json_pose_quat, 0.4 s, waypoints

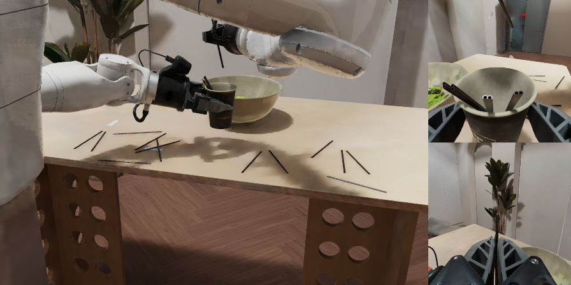R 524 -178 267, 75 66 -5, 67 -75 0, 3. L 511 -198 104, 45 -86 -25, -89 -46 0, 63. Camera -513 -510 450, 88 29 -38, 31 -95 0
{"right": {"position": [0.524, -0.178, 0.267], "rotation": [0.245, -0.678, -0.259, -0.643], "gripper": 0.003}, "left": {"position": [0.511, -0.198, 0.104], "rotation": [0.316, 0.677, -0.411, 0.522], "gripper": 0.063}}

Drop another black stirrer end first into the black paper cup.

{"right": {"position": [0.522, -0.177, 0.221], "rotation": [0.253, -0.673, -0.254, -0.647], "gripper": 0.001}, "left": {"gripper": 0.053}}
